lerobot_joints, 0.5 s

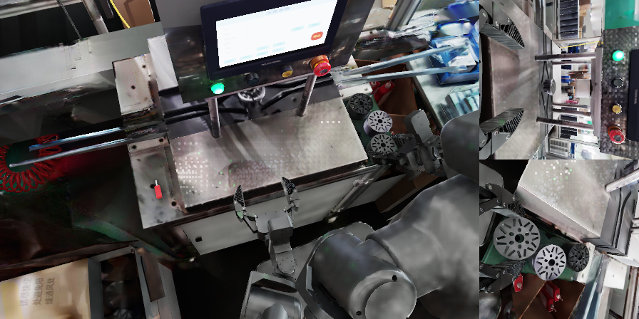R joints 21 -56 29 -133 -60 29 -43, 287 -184 378, 59 14 -79, 23 -97 0, 74. L joints 50 47 -16 -121 18 -25 27, 299 219 502, 96 -20 -17, -20 -98 0, 105. Camera 28 394 1423, 35 -15 -93, -40 -92 0
{"right_j1.pos": 20.9, "right_j2.pos": -55.8, "right_j3.pos": 29.4, "right_j4.pos": -133.1, "right_j5.pos": -60.2, "right_j6.pos": 28.7, "right_j7.pos": -43.4, "right_grip.pos": 71, "left_j1.pos": 49.7, "left_j2.pos": 46.9, "left_j3.pos": -15.7, "left_j4.pos": -121.3, "left_j5.pos": 18.0, "left_j6.pos": -25.0, "left_j7.pos": 26.5, "left_grip.pos": 100}

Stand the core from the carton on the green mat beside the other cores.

{"right_j1.pos": 20.7, "right_j2.pos": -55.7, "right_j3.pos": 29.3, "right_j4.pos": -133.0, "right_j5.pos": -60.4, "right_j6.pos": 28.6, "right_j7.pos": -43.0, "right_grip.pos": 84, "left_j1.pos": 49.7, "left_j2.pos": 46.9, "left_j3.pos": -15.7, "left_j4.pos": -121.3, "left_j5.pos": 18.0, "left_j6.pos": -25.0, "left_j7.pos": 26.6, "left_grip.pos": 100}
